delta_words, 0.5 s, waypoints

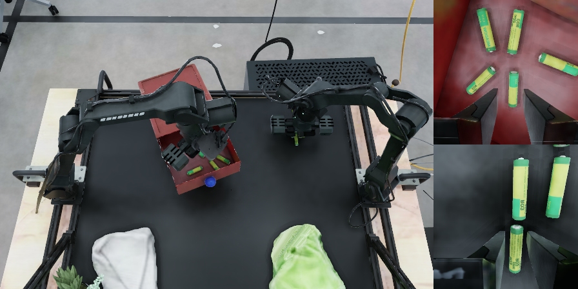R 256 1023 507, -1 100 1, 100 1 -1, 19. L -50 835 380, 11 99 3, -68 10 -72, 21. Camera 1037, -1 91 42, 100 1 0

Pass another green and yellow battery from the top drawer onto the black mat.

R left 65 up 83 near 27 tipleft 18 open 1 L tipaway 0 close 1
